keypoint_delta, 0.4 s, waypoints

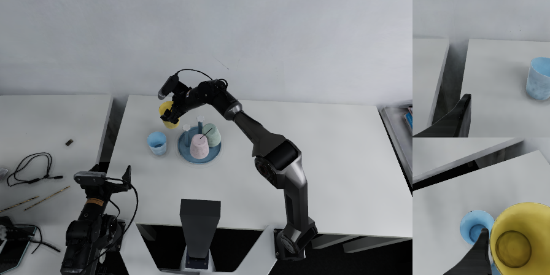R -111 659 522, -62 74 27, 40 0 91, 75. L -294 740 332, 6 32 95, 100 -3 -5, 103. Camera 900, 2 85 53, 100 -2 0

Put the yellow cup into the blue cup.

R488500498503501505497499497
